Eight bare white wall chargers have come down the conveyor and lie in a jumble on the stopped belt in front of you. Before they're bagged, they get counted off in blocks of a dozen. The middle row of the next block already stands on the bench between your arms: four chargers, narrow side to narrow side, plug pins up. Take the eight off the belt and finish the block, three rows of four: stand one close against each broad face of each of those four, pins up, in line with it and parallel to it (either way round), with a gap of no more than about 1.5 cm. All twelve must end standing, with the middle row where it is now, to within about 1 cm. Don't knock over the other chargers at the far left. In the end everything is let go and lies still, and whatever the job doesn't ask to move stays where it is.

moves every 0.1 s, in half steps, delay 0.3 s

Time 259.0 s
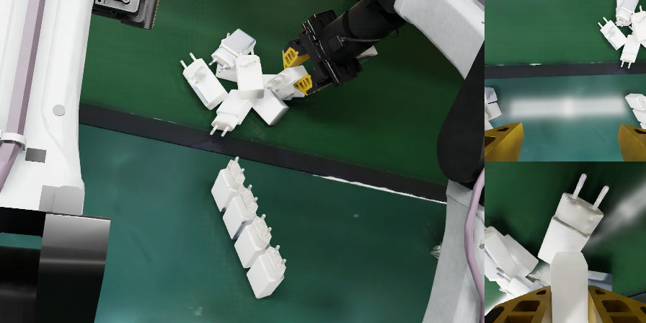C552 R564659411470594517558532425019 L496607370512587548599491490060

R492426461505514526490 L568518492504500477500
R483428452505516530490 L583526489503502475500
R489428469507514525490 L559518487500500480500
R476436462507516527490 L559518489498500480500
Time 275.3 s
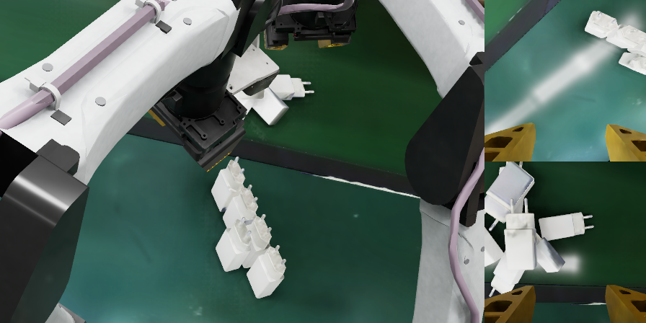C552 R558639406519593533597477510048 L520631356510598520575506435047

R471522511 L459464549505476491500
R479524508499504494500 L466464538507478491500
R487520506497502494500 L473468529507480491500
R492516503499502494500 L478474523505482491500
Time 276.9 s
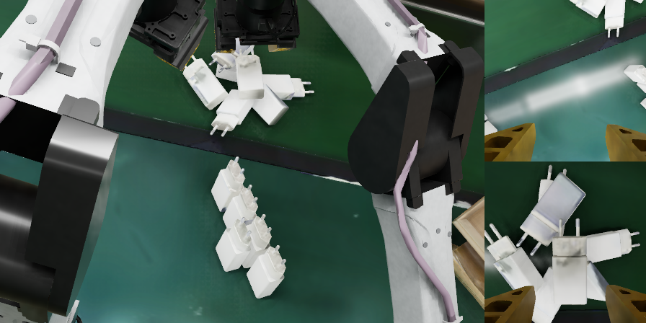C552 R545650411518593533597478510048 L508618372511594531592502460047

R515510494497502494500
R515510492497502492500
R513504494499502494500
R512500497
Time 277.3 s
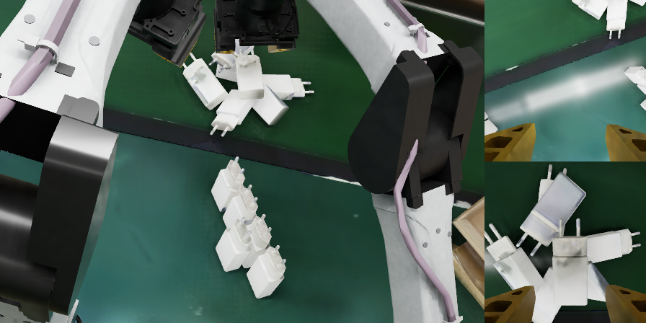C552 R545651411518593533597478510048 L507618372511594532592502462047

R508496499
R502490502
R500488502
R498488502
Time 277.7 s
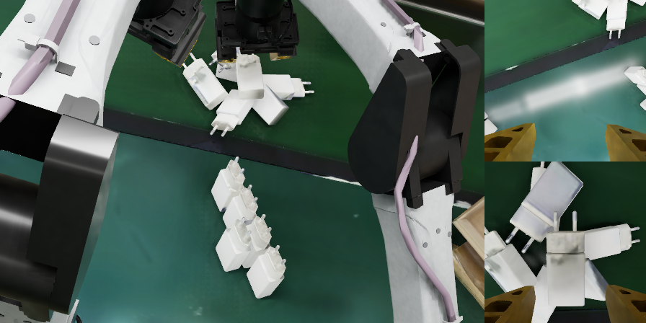C552 R547653410521593531596475510048 L507618372511594531593501462047

R498488500
R498488500
R498490500
R500490500
R500490500
R500490500
R500492500
hold
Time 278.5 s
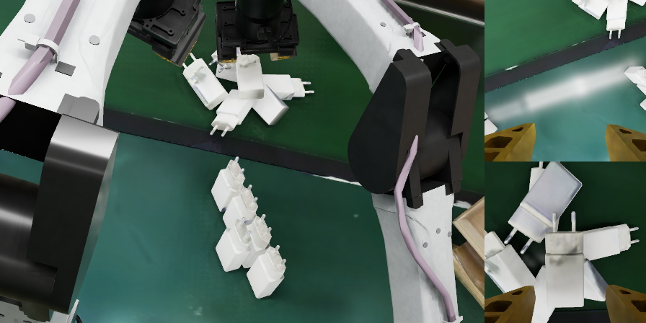C552 R547653410521593531596474510048 L507618372511594531593501462047

hold
hold
R500518504
R503536508
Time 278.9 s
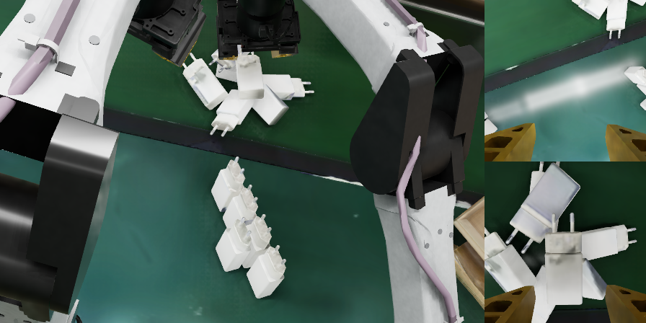C552 R547652410521592532596475510048 L507618372511594531593501462047

R504534502
R510536499
R510532503
R511532505498502500500
R513530505
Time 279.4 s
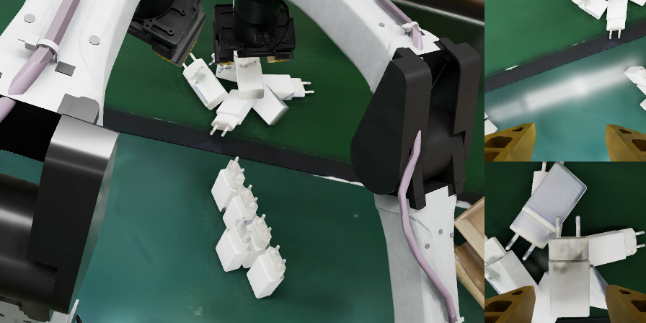C552 R547656411521592533596475510048 L507618372511594531593501462047

R513520505
R512520503
R510522503
R510526503
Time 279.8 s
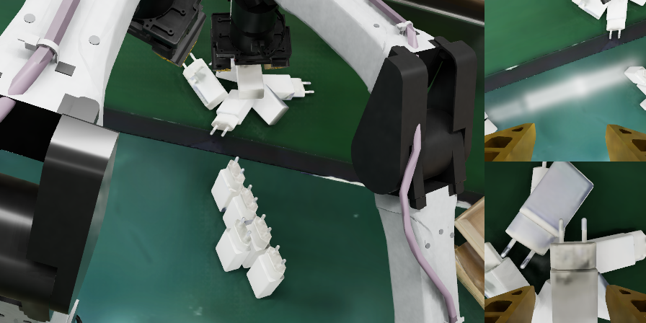C552 R547659412520592533597475509048 L507618372511594531593501462047

R510528503
R510526501
R510524501
R510520499
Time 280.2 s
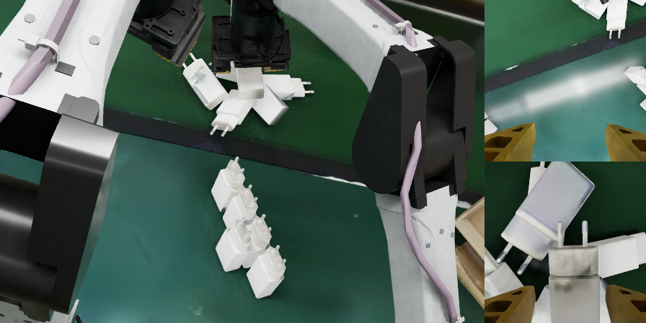C552 R547661412520592533597476508048 L507618372511594531593501462047

R510518499
R508516501
R508514501
R508514501
